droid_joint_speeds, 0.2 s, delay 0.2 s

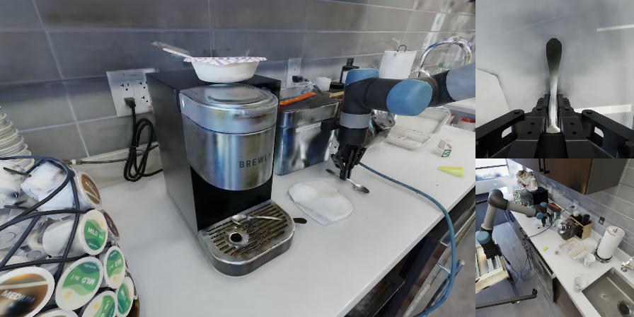R joints -191 -57 87 -114 -91 -5, 660 3 25, -10 1 -100, -10 -99 0, 8. Camera 349 619 411, 72 -49 -48, -56 -83 0

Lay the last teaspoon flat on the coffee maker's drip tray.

[0.16, -0.16, -0.02, 0.22, 0.15, 1.20, 1.00]
